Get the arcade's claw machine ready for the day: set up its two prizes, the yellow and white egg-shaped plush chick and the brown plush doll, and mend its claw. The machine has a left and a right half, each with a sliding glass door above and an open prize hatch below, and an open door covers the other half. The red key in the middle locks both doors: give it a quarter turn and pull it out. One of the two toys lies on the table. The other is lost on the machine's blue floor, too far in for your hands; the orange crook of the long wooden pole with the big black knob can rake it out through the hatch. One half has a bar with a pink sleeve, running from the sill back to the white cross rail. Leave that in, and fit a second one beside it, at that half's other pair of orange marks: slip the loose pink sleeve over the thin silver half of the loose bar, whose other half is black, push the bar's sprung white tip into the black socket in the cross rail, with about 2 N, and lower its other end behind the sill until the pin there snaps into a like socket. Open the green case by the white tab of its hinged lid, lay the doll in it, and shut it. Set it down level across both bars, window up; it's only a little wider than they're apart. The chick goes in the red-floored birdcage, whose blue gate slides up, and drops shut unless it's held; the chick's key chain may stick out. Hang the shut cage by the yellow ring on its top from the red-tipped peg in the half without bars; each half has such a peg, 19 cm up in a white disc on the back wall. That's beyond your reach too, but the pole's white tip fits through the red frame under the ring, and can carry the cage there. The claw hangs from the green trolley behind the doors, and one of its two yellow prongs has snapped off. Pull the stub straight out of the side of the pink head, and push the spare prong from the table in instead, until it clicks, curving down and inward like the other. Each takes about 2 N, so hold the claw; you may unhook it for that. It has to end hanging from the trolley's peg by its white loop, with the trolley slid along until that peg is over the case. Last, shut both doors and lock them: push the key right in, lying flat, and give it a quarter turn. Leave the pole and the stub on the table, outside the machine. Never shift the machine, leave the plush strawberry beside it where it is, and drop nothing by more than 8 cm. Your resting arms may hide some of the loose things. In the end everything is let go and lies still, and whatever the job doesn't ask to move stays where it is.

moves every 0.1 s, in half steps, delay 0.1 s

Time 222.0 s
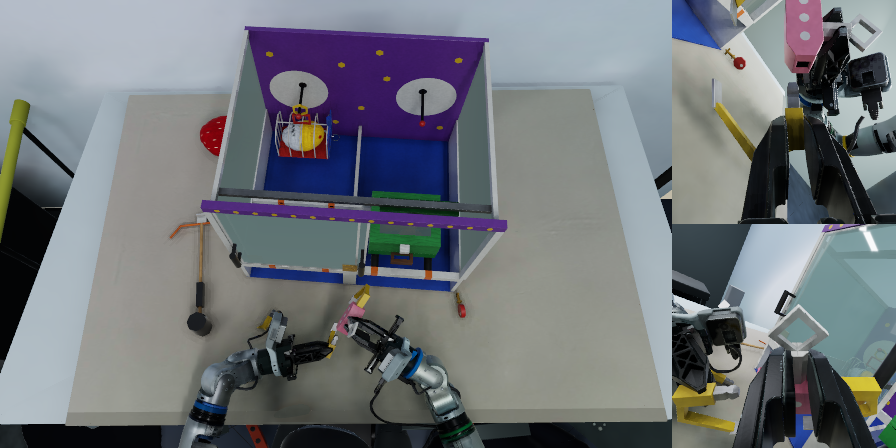C566 R498718300414477545550449570012e556737236 L492736290598494518506420441011e433737242

L503494500501512506490
L503496500500512507490
L500496503499512509490
L500496503499512509490
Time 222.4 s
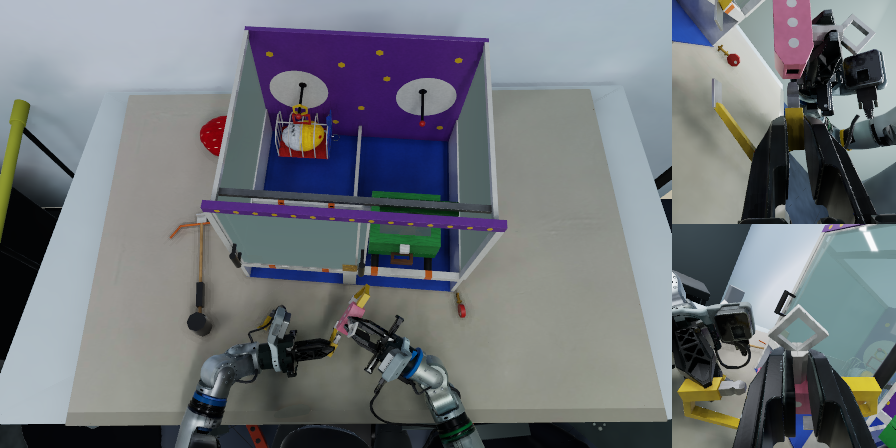C566 R498718300414477545550449570012e556737236 L493734290599496511504421438011e432735245

L499500502498508506490
hold
L497504500
L496504502
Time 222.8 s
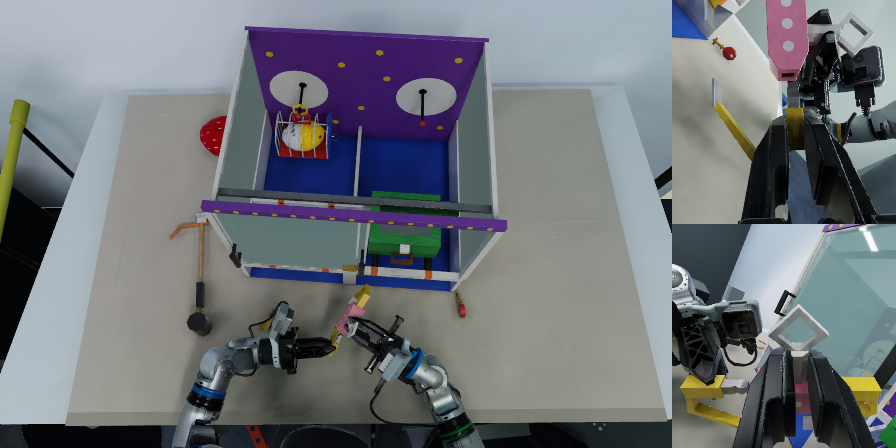C566 R498718300414477545550449570012e556737236 L494733290600499506503422438011e432734248

L496504502
L498502503
hold
hold
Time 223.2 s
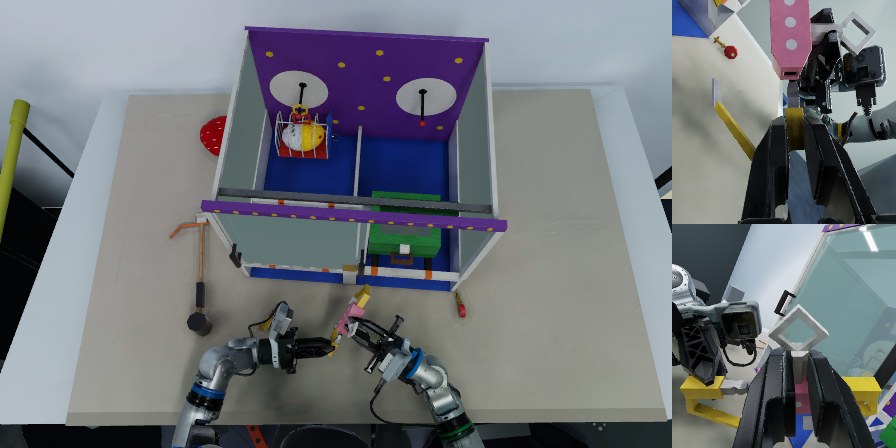C566 R498718300414477545550449570012e556737236 L493734290600499506503421439011e432734248

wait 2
L502498504500498503490
L503498507
L504494508
L505492506
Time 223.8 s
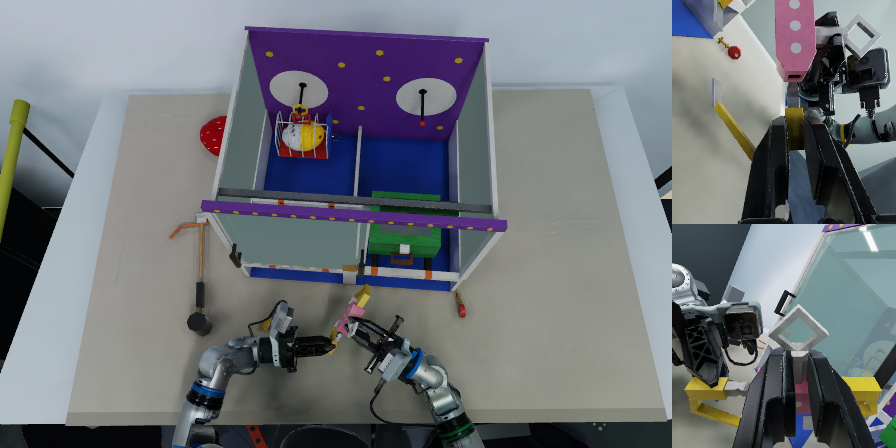C566 R498718300414477545550449570012e556737236 L494734291600501507505421439011e432734249

L507494507
L507494507
L506496505
L504498501
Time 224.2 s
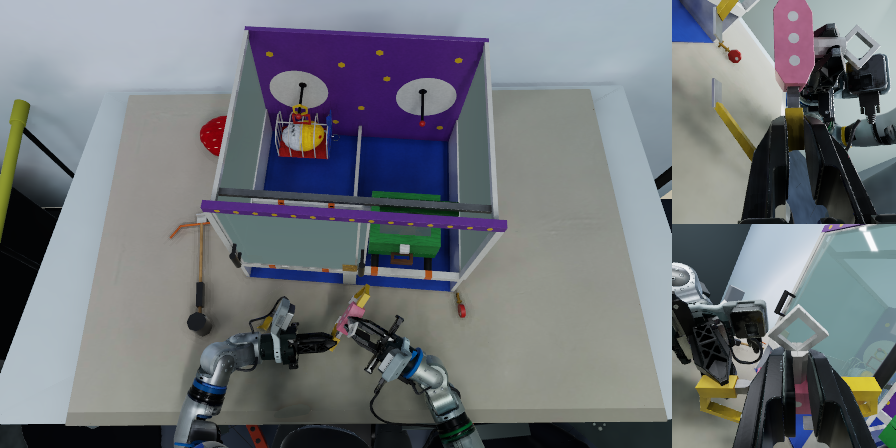C566 R498718300414477545550449570012e556737236 L494733292600501507505421438011e432734250

hold
hold
L505498504
L508496506
L510494507
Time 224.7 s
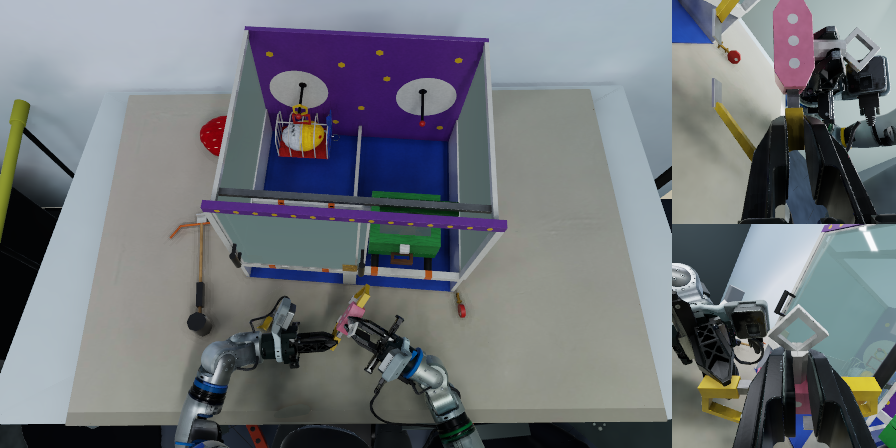C566 R498718300414477545550449570012e556737236 L495732293600501507505421438011e433734251

L510494507500500500490
L510494507
L510492507
L510492507501498498490
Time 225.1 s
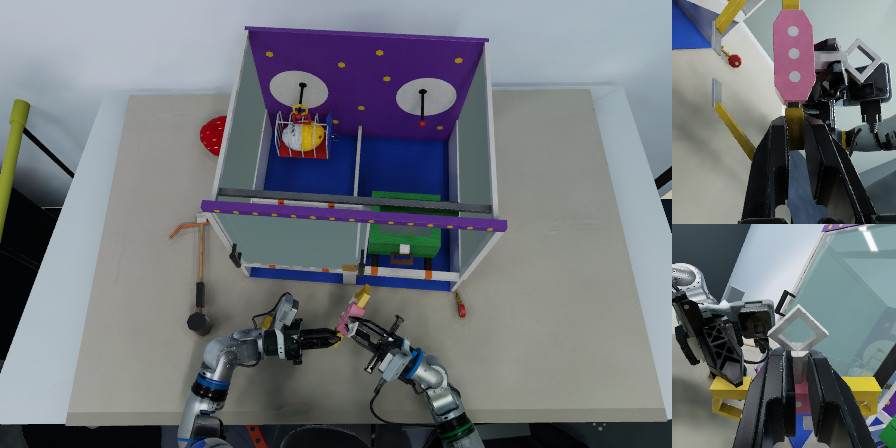C566 R498718300414477545550449570012e556737236 L496731294600501508506422438011e434734253

L510494507
L508496506
L505496504
R497502498 L504496501
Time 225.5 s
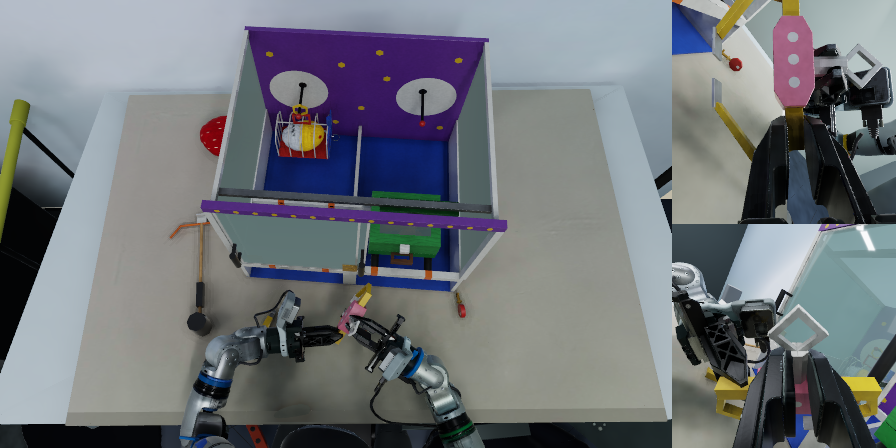C566 R498718301415477547551449569012e556737236 L497731295600501508506422438011e434734254

R497502498 L504496501
R497500498 L501498496
L497500493
L497500493
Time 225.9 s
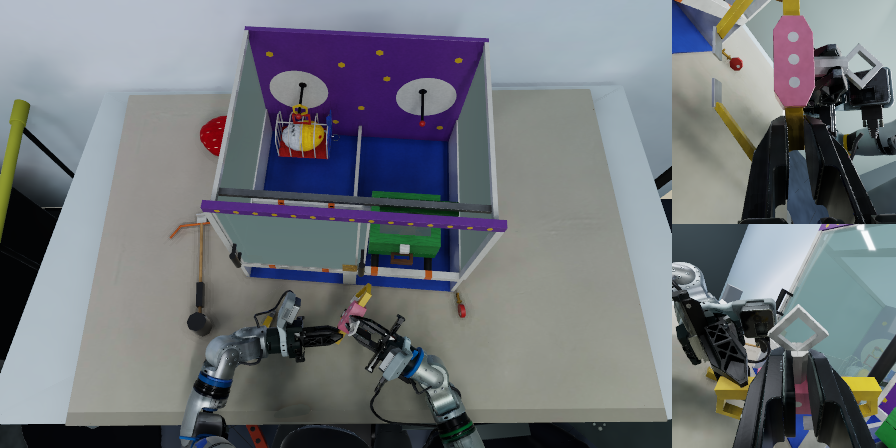C566 R498718301414477546551449569012e556737236 L497731295600501509506421439011e434734253

L499498494
hold
hold
hold
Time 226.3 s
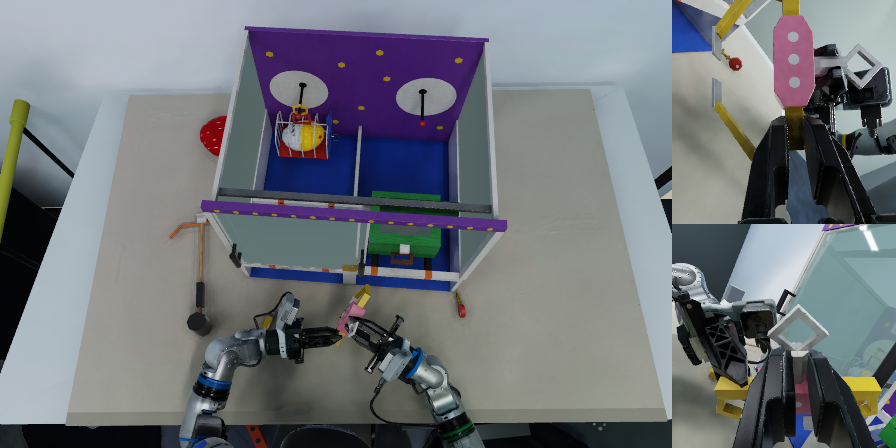C566 R498718300414477545550449570012e556737236 L497731295600501509506421438011e434734253

hold
hold
hold
hold
L501500498500502500522
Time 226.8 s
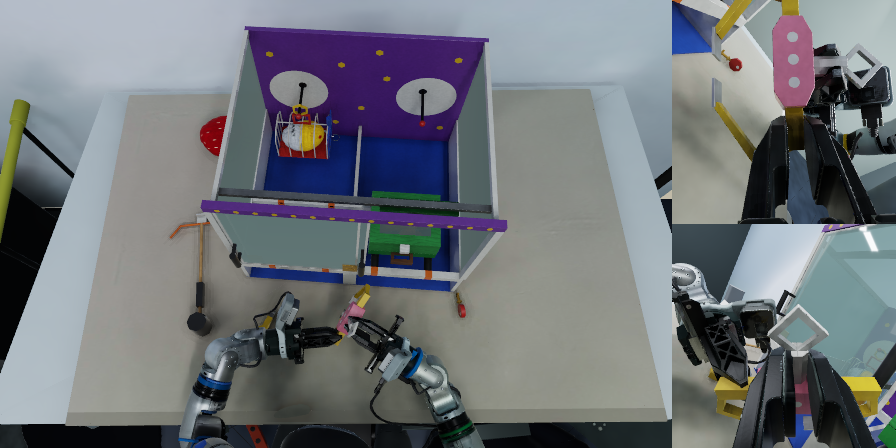C566 R498718300414477545550449570012e556737236 L497731295600501509506422438011e434734253

L501500498500502500522
L500502500499500502516
R503500502 L498502503
hold
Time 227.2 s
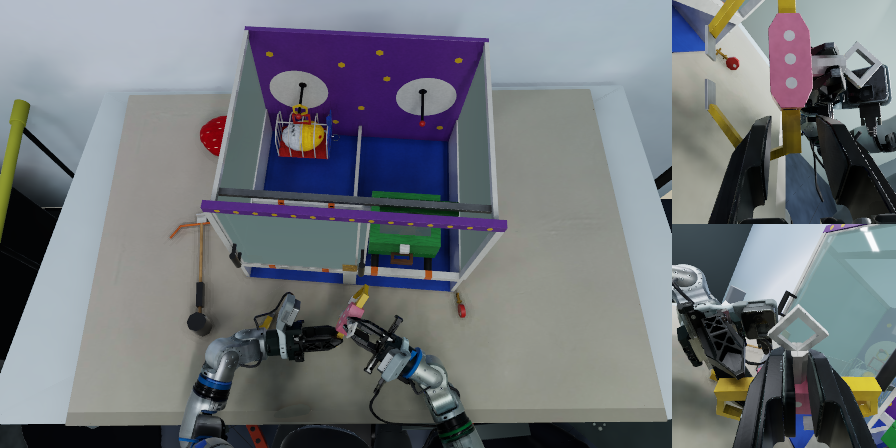C566 R497718300414477545550449570012e556737236 L497731294600501508505422438031e434734253

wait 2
L499500502
hold
L471500499
L441500497
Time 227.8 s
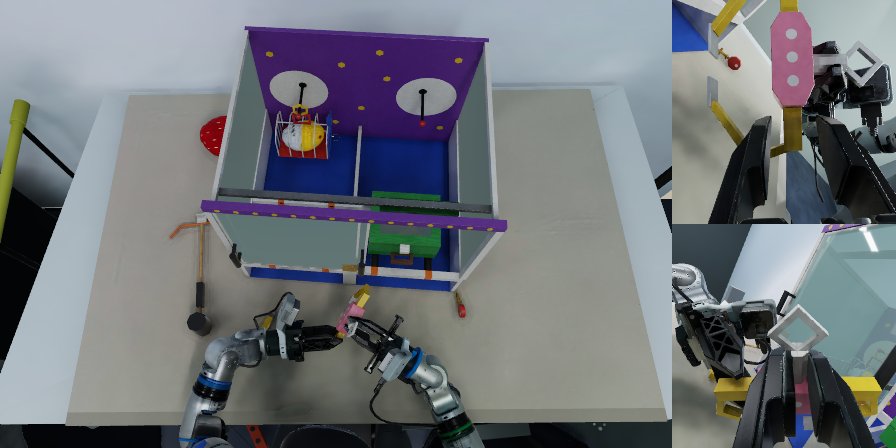C566 R498718300414477545550449570012e556737236 L496731294600501508506422438031e433734252

L421498497507492507500
L421494500514482515500
R522480504497506500490 L440486501522478518500
R543458509493512503490 L457480501523480516500
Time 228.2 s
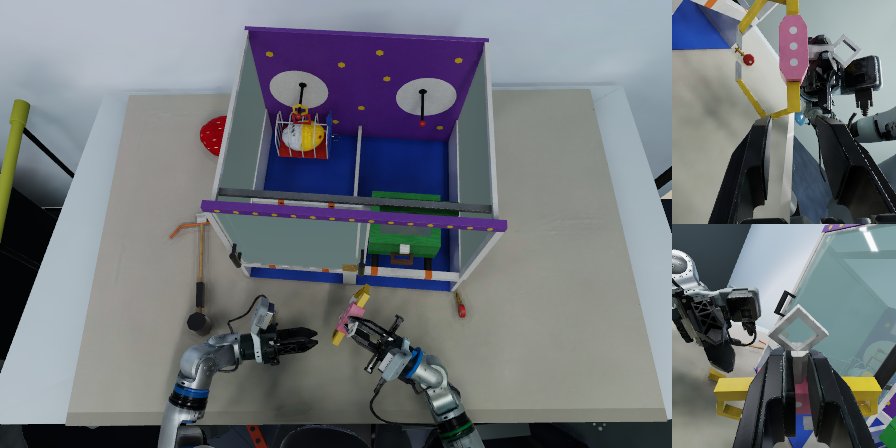C566 R498718300414477546550449570012e557737236 L484731293599507514515425436031e426730247

R555440512489516505490 L469480502521482515500
R536456508492512504490 L479488502512488511500
R539456508492512504490 L479488502512486511500
R548452512491514506490 L475492504514484515500
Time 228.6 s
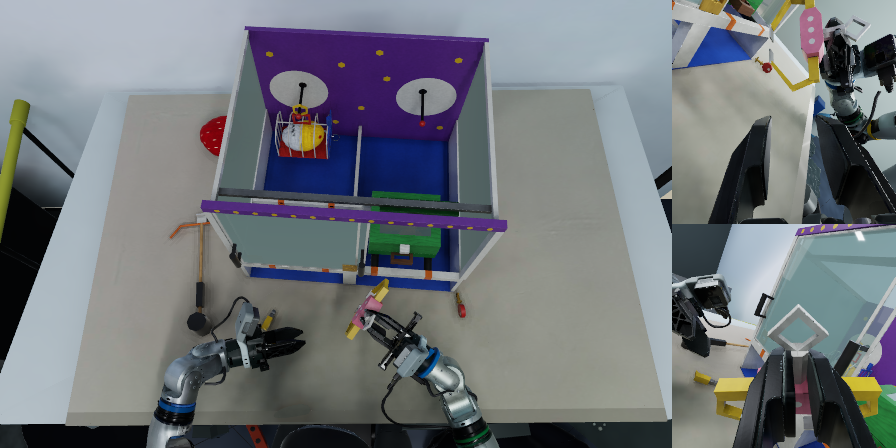C566 R506710302418479553556452568012e562733234 L479728293596513525527433431031e423727242

R559442513488518506490 L470492501517482517500
R540458509492514504490 L479492502513488512500
R540458509492516504490 L476492502512486514500
R547452514489518505490 L470490503514482518500
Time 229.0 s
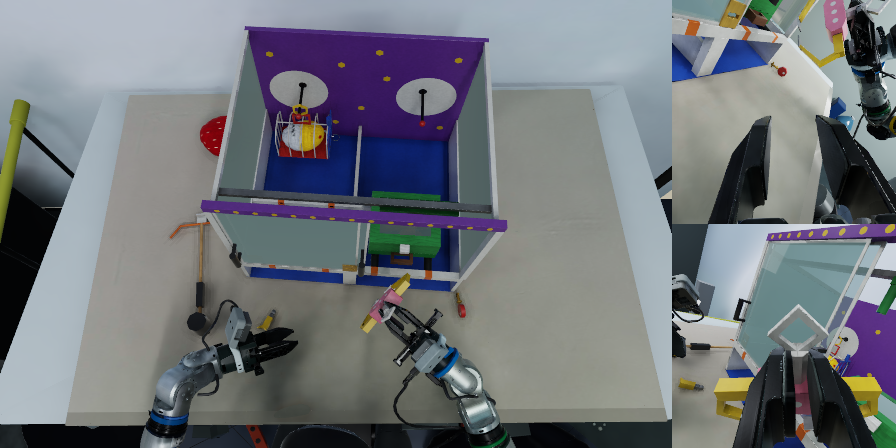C566 R514702304424480561563457565012e567729233 L475727293592519534538442428031e421726238

R554448514487520505490 L469490502516480519500
R547450517484528508490 L463486503520476520500
R542454518482534512490 L458484504524474525500
R530460517479538512490 L452482505527470527500
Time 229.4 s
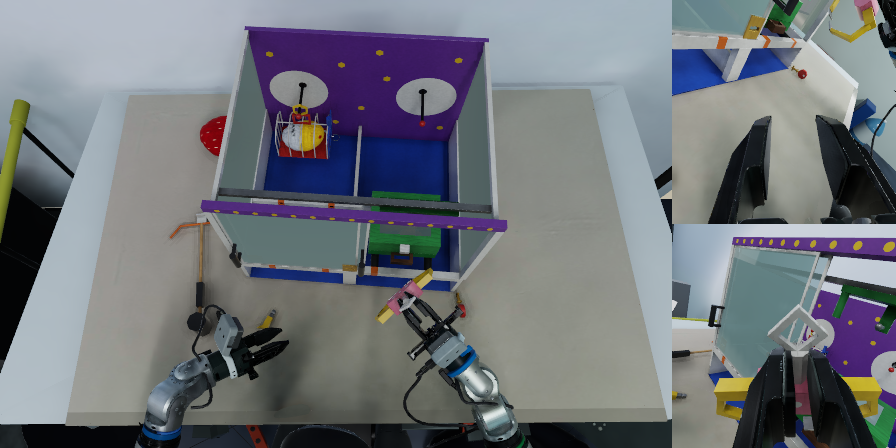C566 R522693307434483573573465558012e571723234 L470725293585525546552453429031e420724233

R524464518479540512490 L449484505526470529500
R520472517479540512490 L447482506526468529500
R520478517479540512490 L447482506528468530500
R519486518478540514490 L448484504528468530500
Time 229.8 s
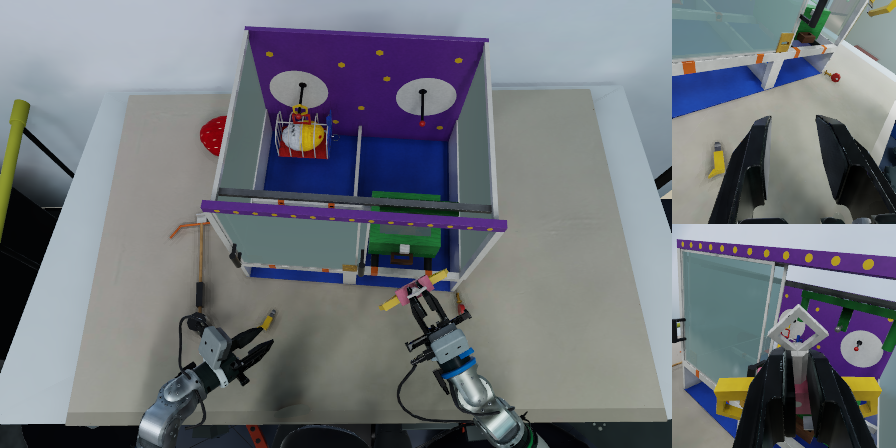C566 R526686310453487587587475543012e575716240 L462722293571530563570474434031e420723226

R516494522476540512490 L448484504526468529500
R517508527475540514490 L446484503525468530500
R519514531474542516490 L446484503525468530500
R518534540471542516490e479472574 L460492504516478522500
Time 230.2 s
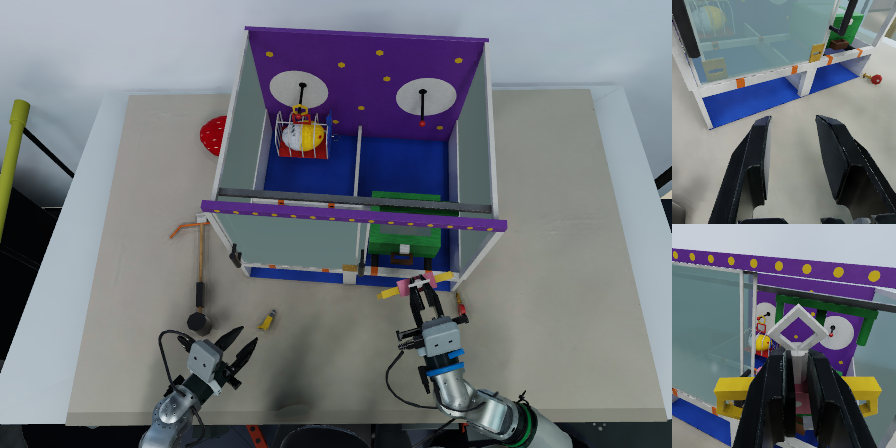C566 R527683312474493596596484525012e576706250 L455719293555528579583496444031e422724219

R516548546471544513490 L476498502506488512500e498484479
R517560559472540512490 L487504501501496506500e493480485
R517550559480536508490 L492506501
R522528548490528503490 L492504501
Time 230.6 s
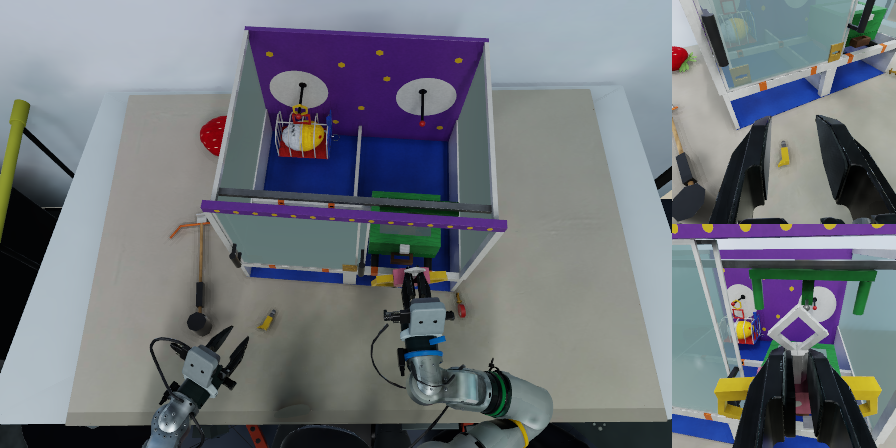C566 R528690319494507600600495506012e571704264 L452717293548527584586506449031e422722216

R517506542497518500490 L489508502
R518494540502512501490 L492508501
R514490539504508501490 L494504501
R512488528504506501490 Le494484491
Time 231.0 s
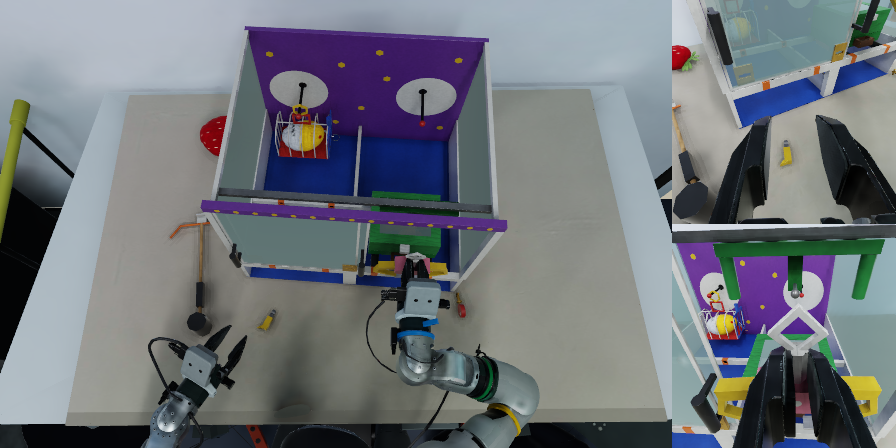C566 R529694326503512599600496498012e567706268 L451718294546527584587505450031e422722216

R510486524506504499490 Le493482490
R508484523506504499490
R510486524506504499490
R510484524506504499490
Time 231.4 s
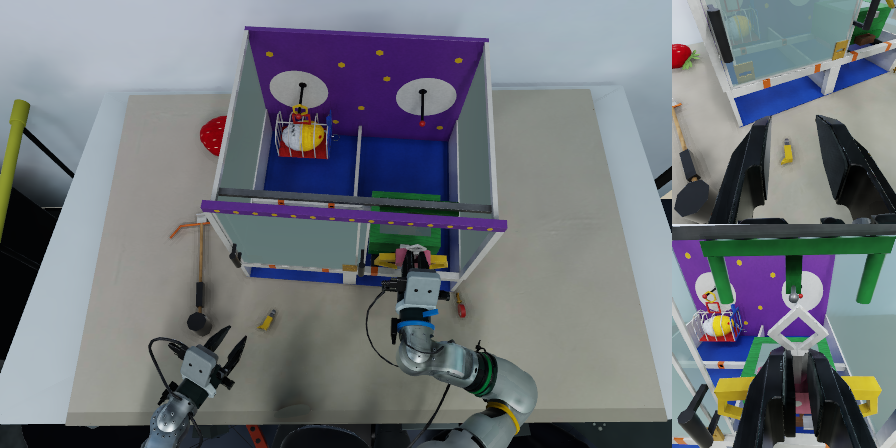C566 R530694329503512599600495497012e567706268 L450718293546528584587506450031e422720215

R510484524504504501490
R510484524506504502490
R510484517506504502490 Le495486494
R509484511507504500490 Le495486494
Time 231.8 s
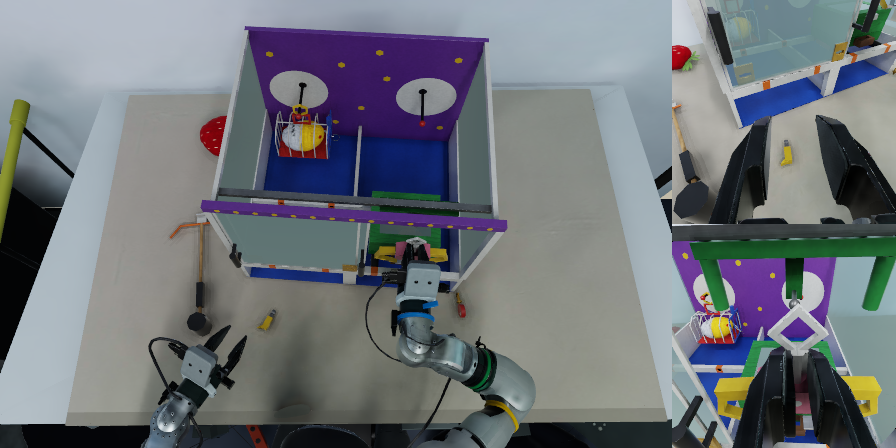C566 R530694332503513599600496497012e566706269 L450718293546528584587506450031e421720215

R507486507506504499490
R508484506506504499490
R508484506504504501490
R508484506506504502490
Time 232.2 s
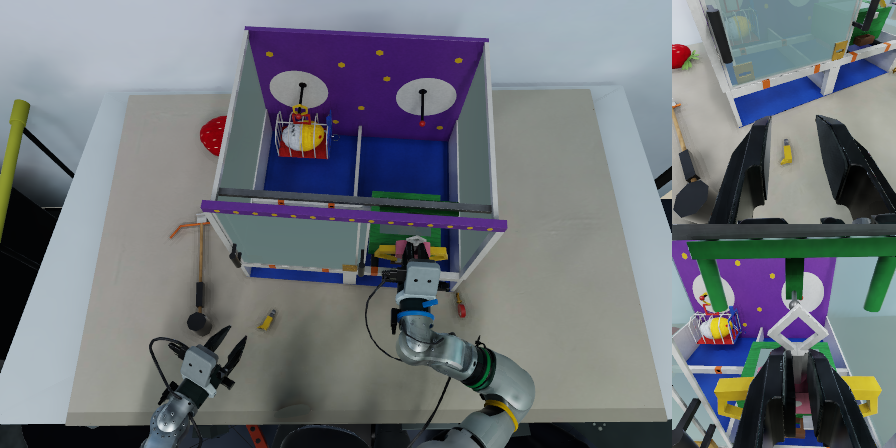C566 R530694333503512599600495497012e566706269 L451718293546528584587506450031e421718214

R508488506
R505490504
R502496501
hold
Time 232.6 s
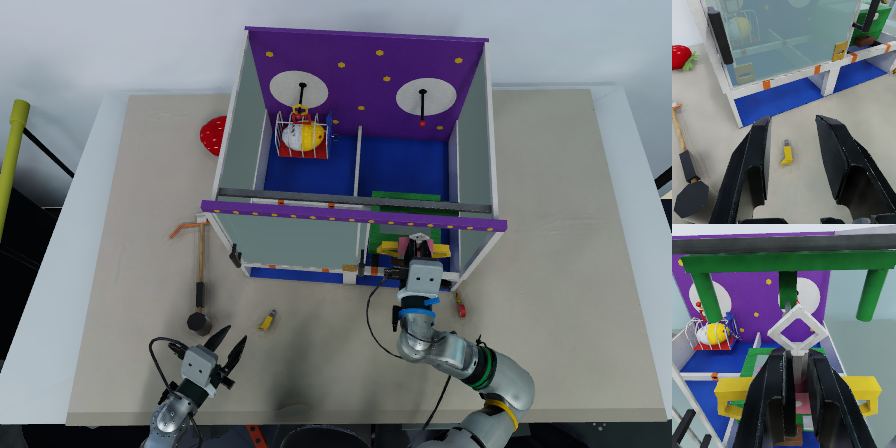C566 R531693333505510599600496495012e566706270 L450718293546528584587506450031e421718214

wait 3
Re487524505
Re469548512
R504500501e454560516
R513494499e447556516
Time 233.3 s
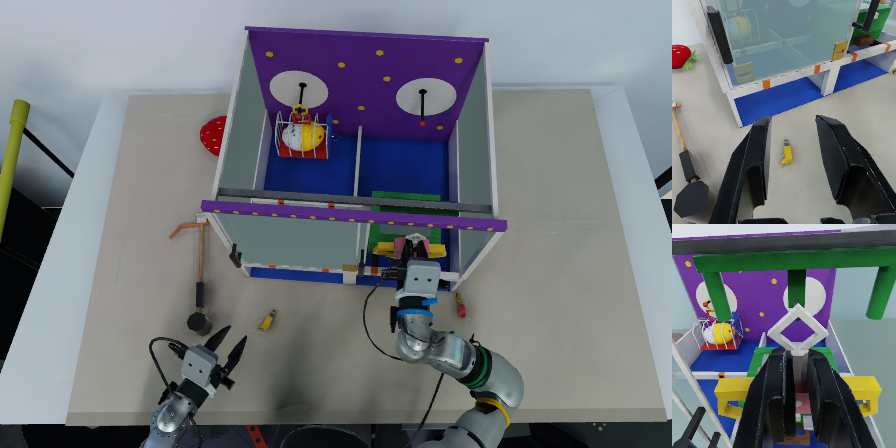C566 R530692333503510599600497497012e563711271 L451718293546528584587506450031e421718214

R507500500
R510506500
R504508501
R497510500
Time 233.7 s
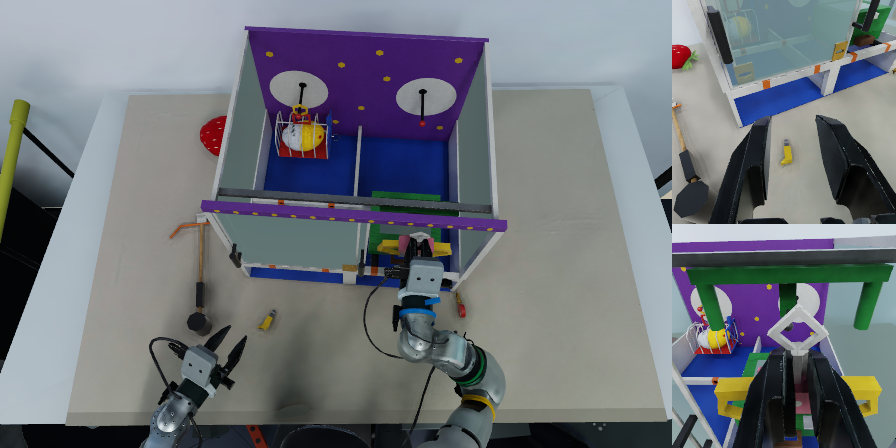C566 R531691333505509599600496495012e558715272 L451718293546528584587506450031e421718214

R497506500
R498504499
hold
hold
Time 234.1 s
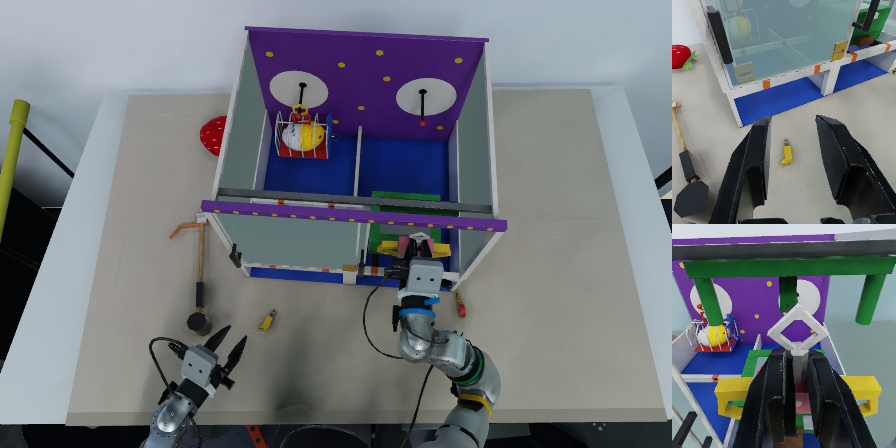C566 R531692333505510599600496495012e557717273 L451718293546528584587506450031e421718214

hold
hold
R496504505497500500490
R495506511
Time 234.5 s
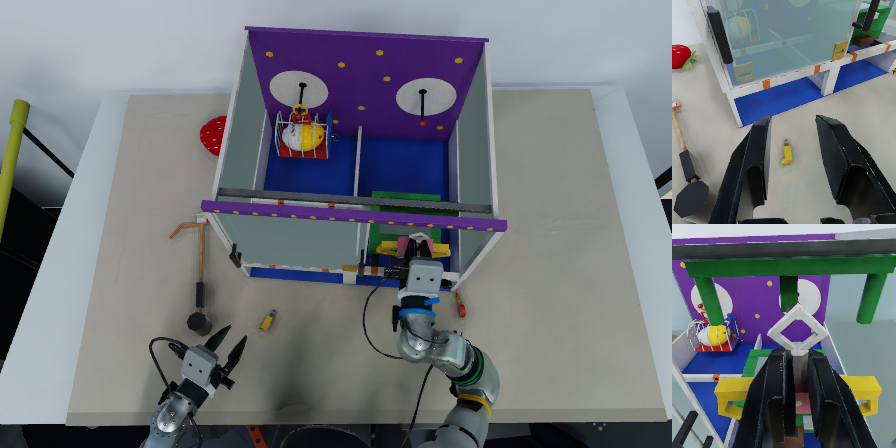C566 R531692333505510599600496496012e557717273 L451718293546528584587506450031e421718214

R494506515493500503490
R493504517495500504490
R492502511
R494502505
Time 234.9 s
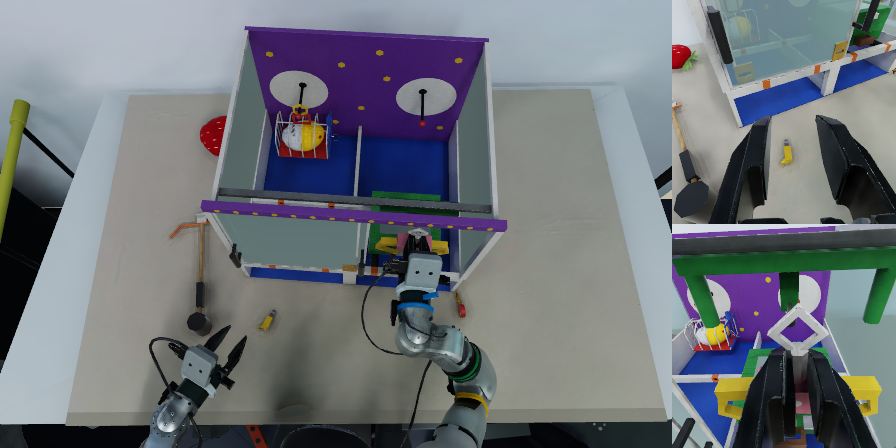C566 R531693336505513599600497495012e555717274 L450718293546528584587506450031e421718214

R497496510
R496496519
R499496526
R499496526
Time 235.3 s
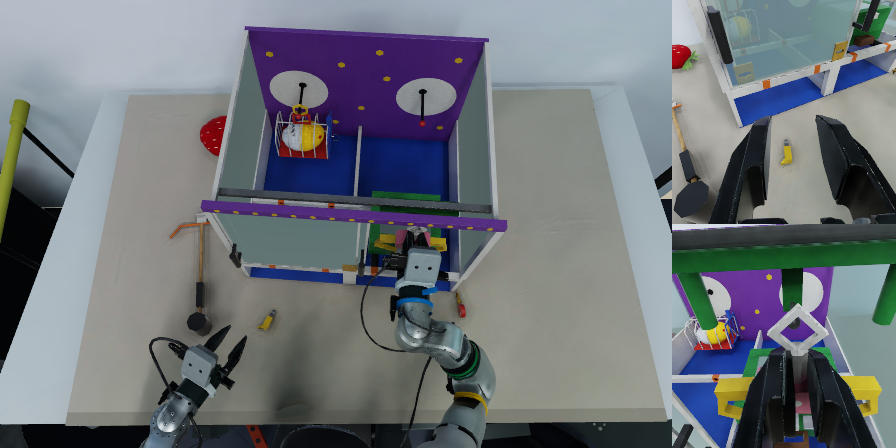C566 R530694338505514599600498495013e555716274 L450718293546528584587506450031e421718214

R499496519
R498496516
R498496516
R497496518
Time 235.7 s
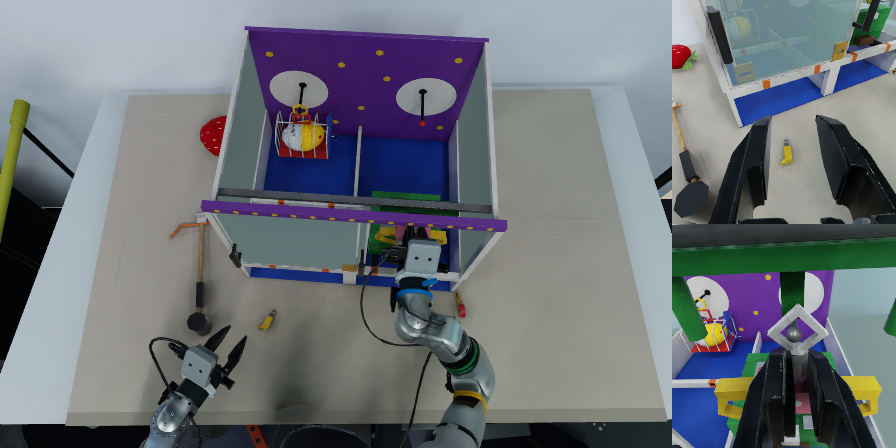C566 R531694341505514599600498495013e555716275 L450718293546528584587506450031e421718214

R496502512
R496506505
R496504502
hold
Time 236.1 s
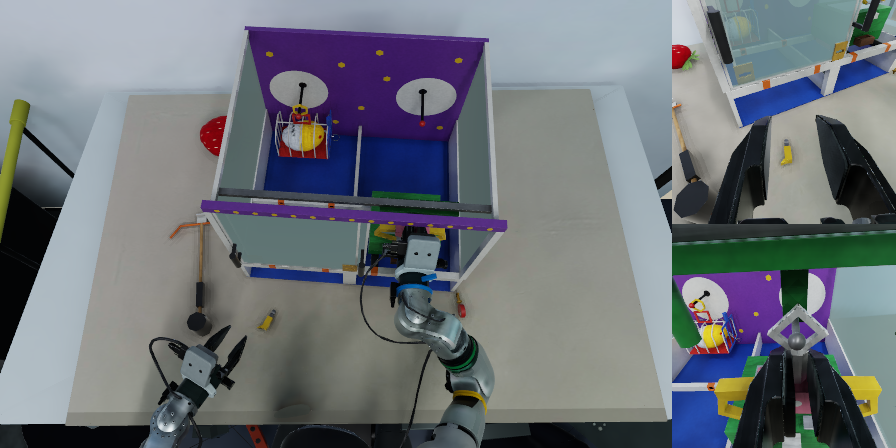C566 R531695343505514599600498495013e554716275 L450718293546528584587506450031e421718214

hold
hold
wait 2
R500500500498500499522
R500500500500500500522
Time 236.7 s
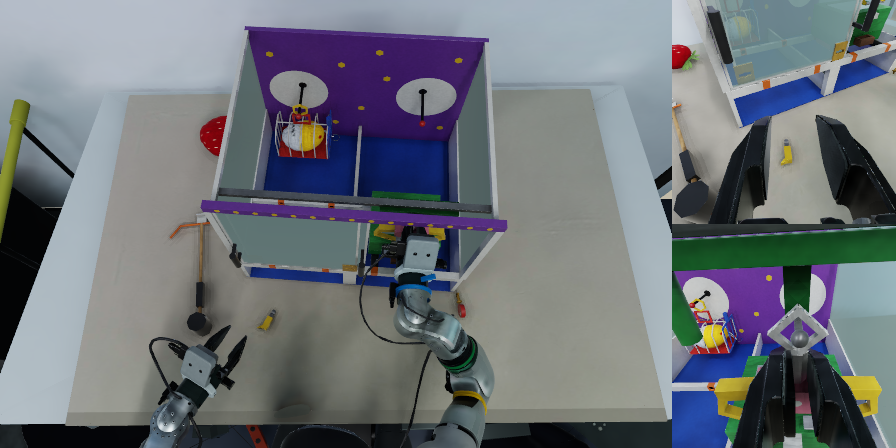C566 R530695343505514599600498495015e554716275 L450718293546528584587506450031e421718214

R500500500500500500517
hold
hold
hold
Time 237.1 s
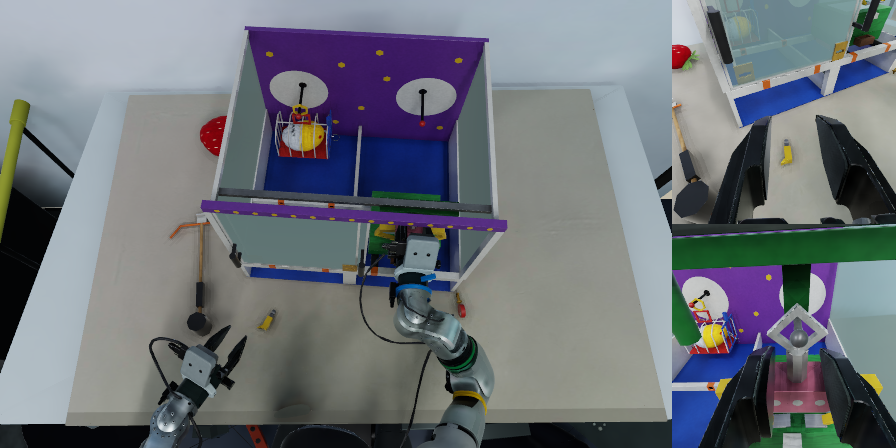C566 R530695343505514599600498495033e554716275 L450718293546528584587506450031e421718214

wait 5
R498496479
R496496460
R494496447
R496494443
R483508438498490499500
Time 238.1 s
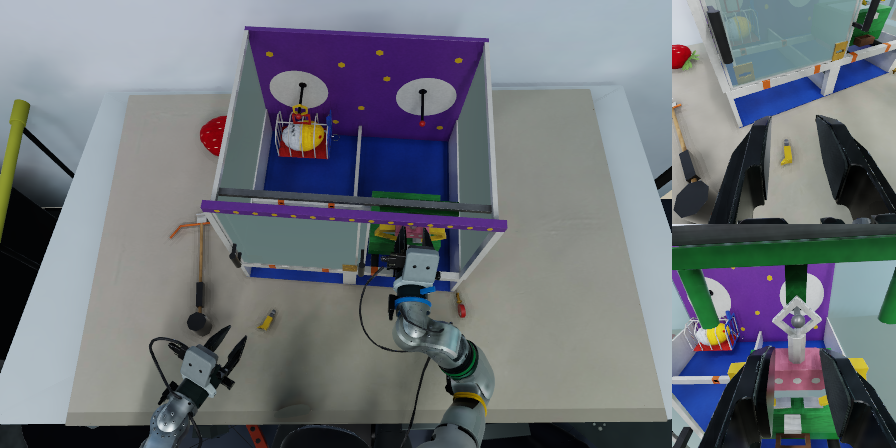C566 R530694337505513599600498495033e555717274 L450718293546528584587506450031e421718214

R471524435497482498500
R466530441497478498500
R463530442498476499500
R462534440498474499500
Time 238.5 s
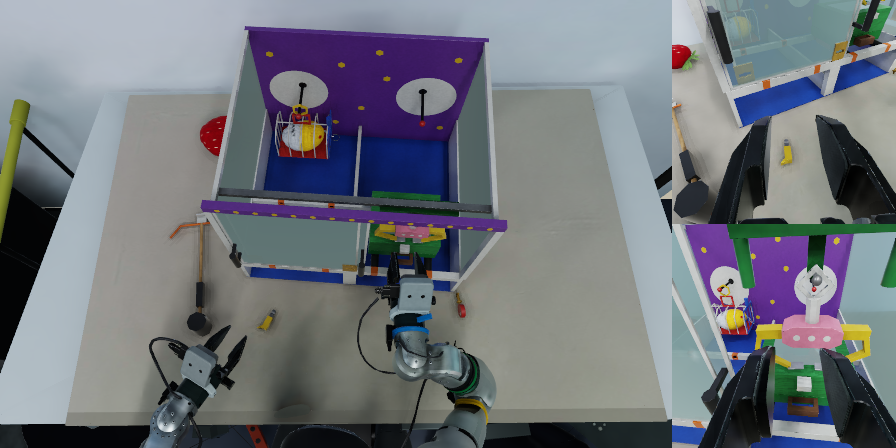C566 R525697326495514599600497505033e556721270 L450718293546528584587506450031e421718214

R464530447498478499500e519516470
R457534464498472499500e516518467
R446546479497466498500
R445554498497464500500
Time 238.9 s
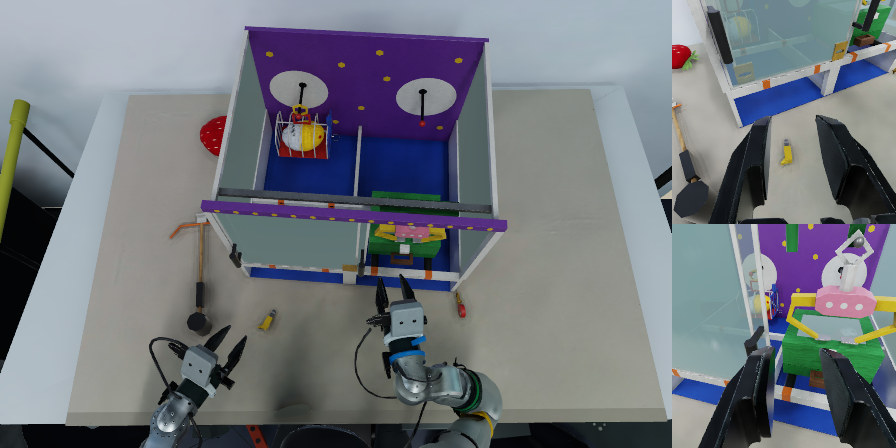C566 R517704318480515597598496521033e559724265 L450718293546528584587506450031e421718214

R445552508500462497500
R461538526500478497500
R476522540500492497500
R482514546
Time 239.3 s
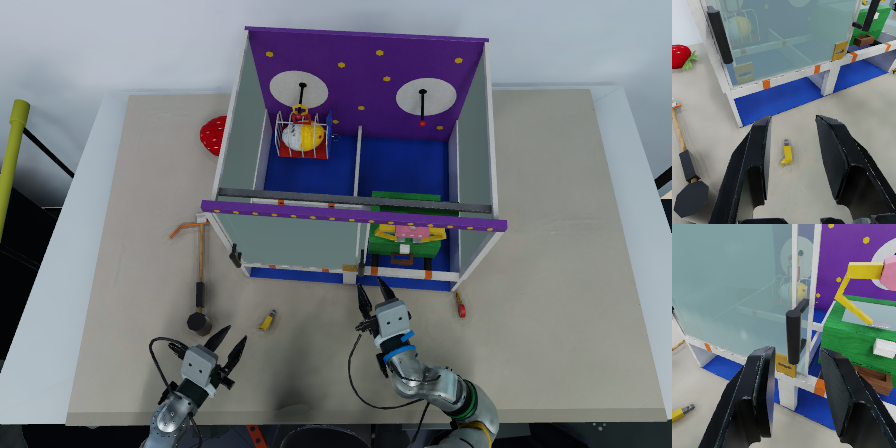C566 R508711319462516591592497539033e558729260 L450718293546528584587506450031e421718214

R483514547
R489512532498500499476
R497508515498500499476
R500504503498500499487
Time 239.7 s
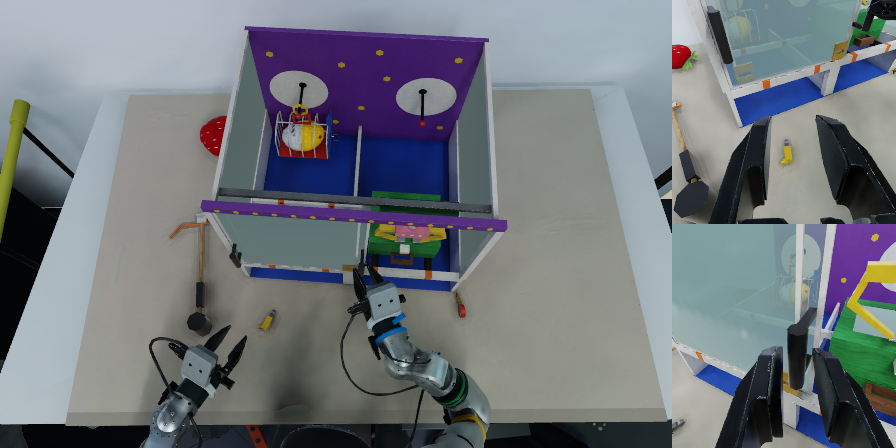C566 R506713326462517591592496539018e555729263 L450718293546528584587506450031e421718214

hold
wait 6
R530502499
R561502497
R574502496
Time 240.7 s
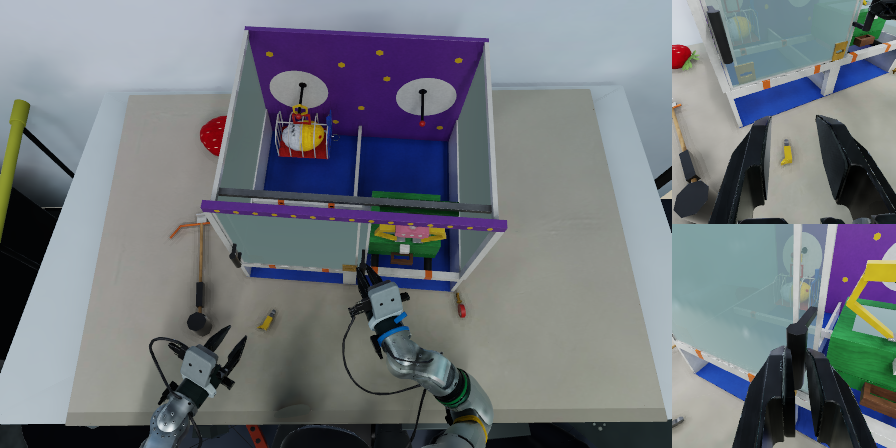C566 R508713326461517590591496541013e557728261 L450718293546528584587506450031e421718214

R577502496
R582502495
R580502496
R580502496
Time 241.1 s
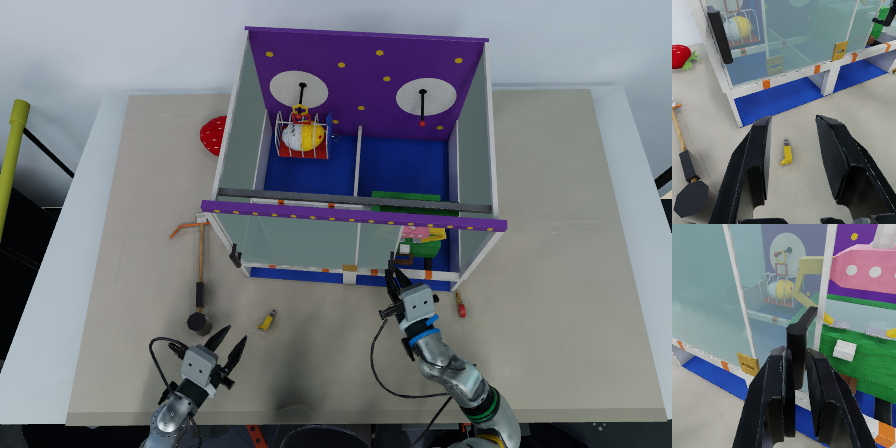C566 R521713325461517590591496541013e566726252 L450718293546528584587506450031e421718214

R584502496
R580502496
R581500497
R586502497
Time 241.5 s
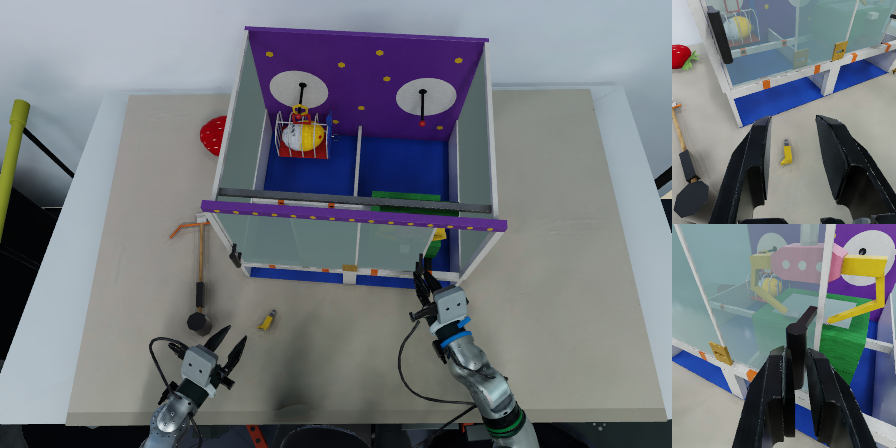C566 R534713324460517590591498541013e571722243 L450718293546528584587506450031e421718214

R584502496
R577502496
R573502498
R570502499
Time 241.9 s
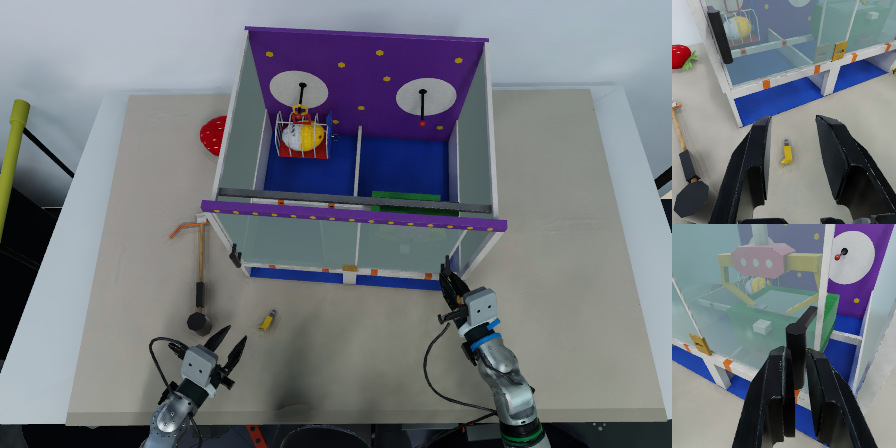C566 R545713323459516590591498542013e574720237 L450718293546528584587506450031e421718214

R568504497
R552502500501508498500
R534502500500508497500
R513502502500508497521
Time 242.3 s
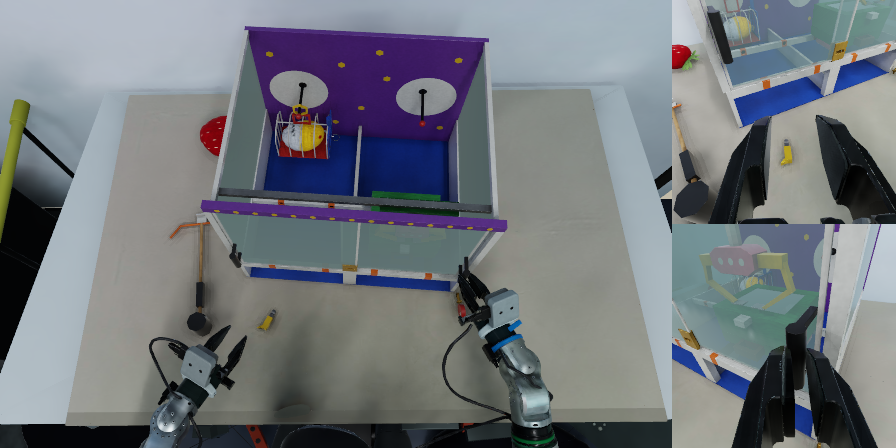C566 R553713322458516589591499542013e574718235 L450718293546528584587506450031e421718214

R506504502500508497521
R500502500500504497512
R495500496
R508510471495502496500
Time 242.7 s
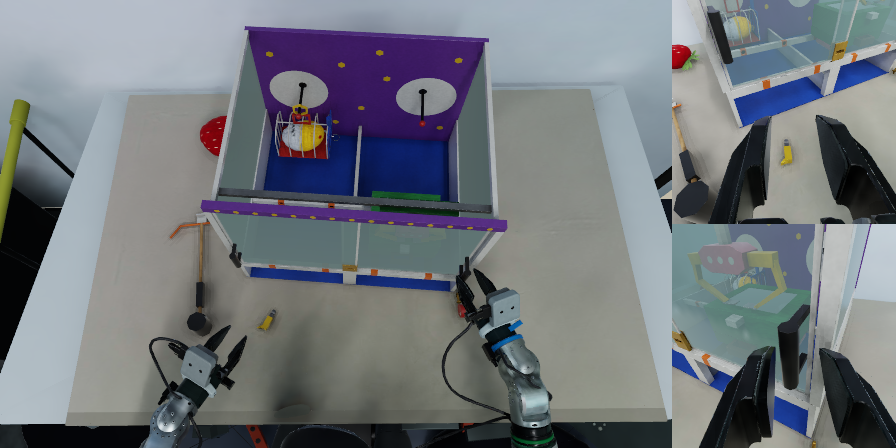C566 R554713323462516591592498539033e574718234 L450718293546528584587506450031e421718214

R520520445492506497500
R523516438492506497500
R514530456490508497500
R510552475483510493500
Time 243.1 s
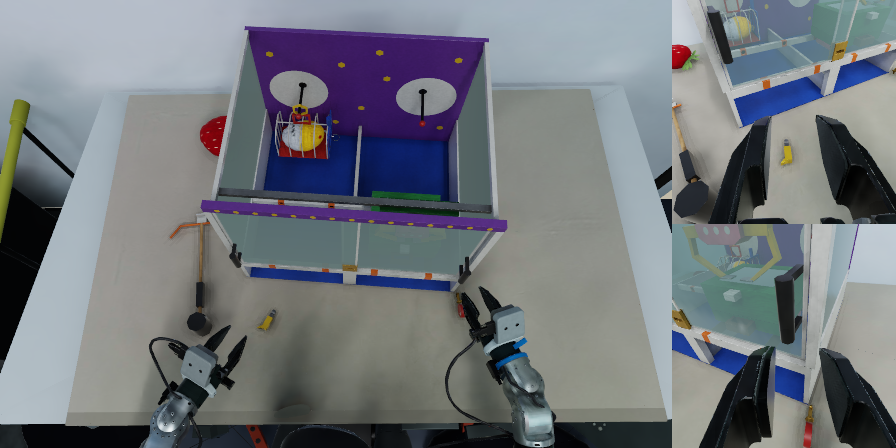C566 R557718315466523591593499535033e573718226 L450718293546528584587506450031e421718214

R510570483479514492500
R512582484474516491500
R510586483473516493500
R510580483474514491500
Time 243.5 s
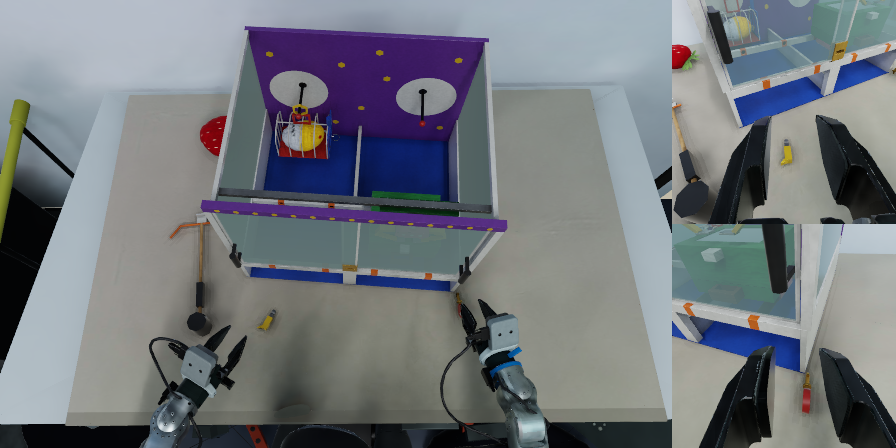C566 R559729313474534590596500528033e572719223 L450718293546528584587506450031e421718214

R508556486482508494500
R507548487485508494500
R509546487486508495500
R508546489486508495500
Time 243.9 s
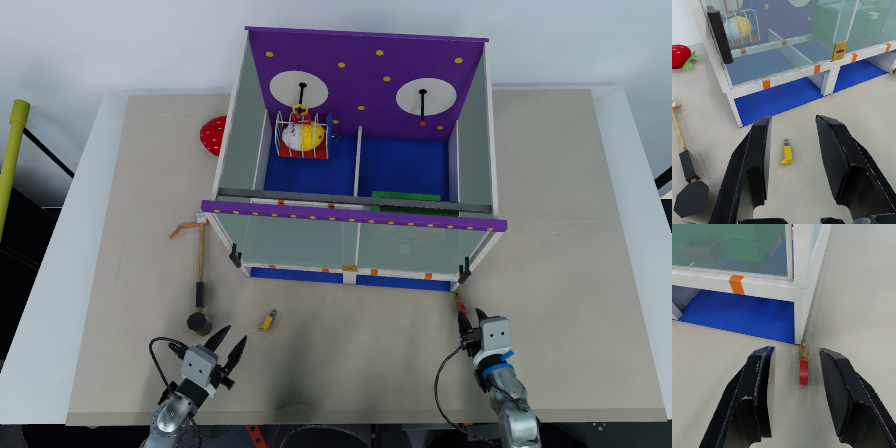C566 R560739311480544588597500523033e571720223 L450718293546528584587506450031e421718214

R508538489488506496500
R507532490490506497500
R506526492491504496500
R506522492492504497500
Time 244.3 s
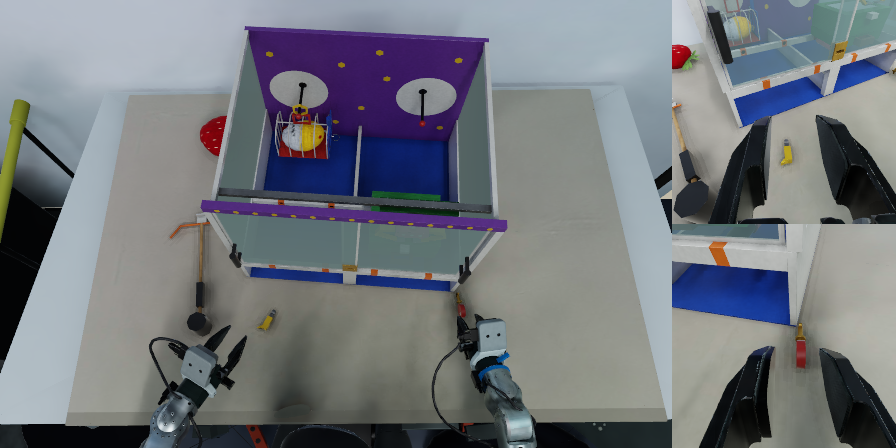C566 R561745310483549585598500519033e571721223 L450718293546528584587506450031e421718214

R504522491492504497500
R504520491492504497500
R503520492492504497500
R504512495
